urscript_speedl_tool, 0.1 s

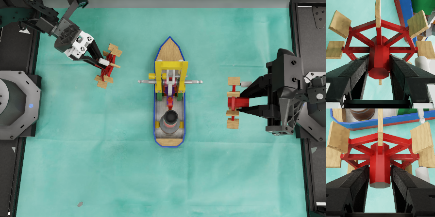R 184 520 111, -68 73 2, 13 9 99, 21. L -178 596 241, 69 61 -39, 55 -79 -28, 22. Camera 687, -1 98 19, 100 1 0

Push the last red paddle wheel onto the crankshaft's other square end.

speedl(in_tool([-0.037, 0.095, 0.084, 0.00, 0.33, -0.16]), a=5) # right
rq_move(222) # right
speedl(in_tool([-0.033, 0.027, 0.049, -0.70, 0.15, -0.03]), a=5) # left
rq_move(221) # left
